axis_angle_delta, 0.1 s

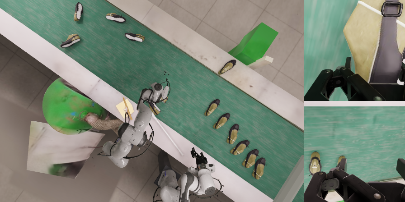R 421 -259 356, 43 21 -88, -6 98 21, 89. L 661 317 84, -5 -5 -100, -95 -31 6, 73. Camera 496 260 1511, 5 4 -100, 57 -82 -1

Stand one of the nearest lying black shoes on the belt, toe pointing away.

right position: 2.9 2.7 -2.0; rotation: 0.97 0.21 0.12 3.7
left position: 0.7 -1.4 1.3; rotation: 0.10 -0.43 -0.90 9.6; gripper: 3.3
